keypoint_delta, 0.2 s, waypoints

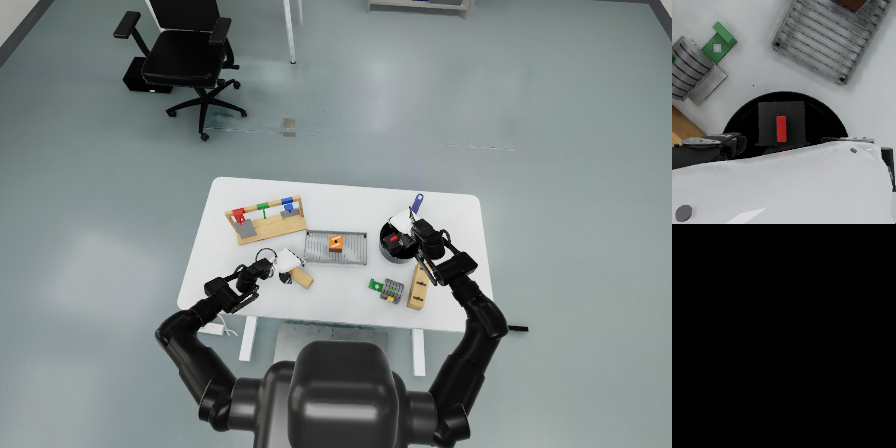R 236 1033 460, -25 96 -12, -43 0 90, 60, tips -52 97 196, -53 188 183, -63 128 153, -84 130 144, -104 131 134. L -131 1168 351, 41 87 -29, 58 0 82, 67, tips 39 109 194, 39 196 189, 56 130 159, 76 134 150, 96 137 141. Camera 1147, 2 90 43, 100 -2 0

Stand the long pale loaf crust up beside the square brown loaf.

R500500500502500495498501505t500500500i500499500 L501501500474500463527500537t500511499i503490504
